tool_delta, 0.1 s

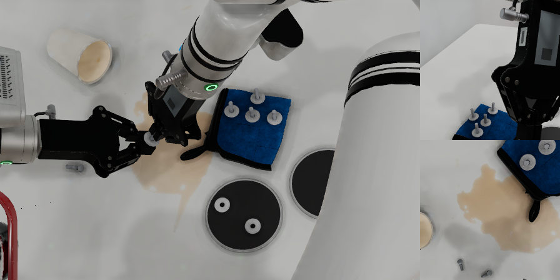R -177 734 375, -48 88 1, 49 27 -82, 3. L -200 753 369, 81 56 17, 20 0 -98, 10. Camera 871, -14 89 43, 99 15 0

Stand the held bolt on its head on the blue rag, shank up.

R500500500500500500497 L500500500500499500512
